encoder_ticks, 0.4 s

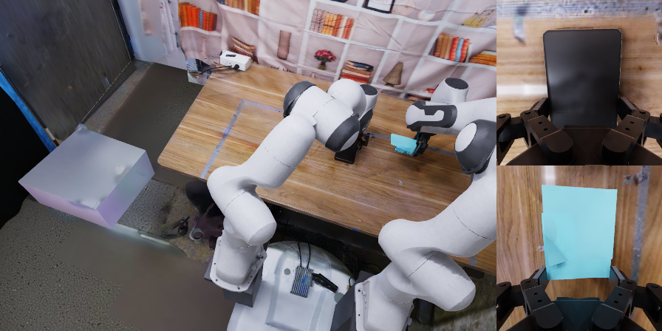R joints -34 19 33 -123 -16 138 -125, 567 -259 137, 0 0 -100, 100 1 0, 73. L joints -36 41 12 -105 -15 145 -60, 584 -19 16, 0 -1 -100, 0 -100 1, 82. Camera -440 69 1249, 53 19 -83, 34 -94 0
1660,2268,2429,647,1868,3621,621,73,1633,2511,2186,854,1880,3694,1368,82

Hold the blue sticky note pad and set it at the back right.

1659,2266,2431,645,1868,3621,623,71,1628,2524,2193,869,1886,3686,1354,65
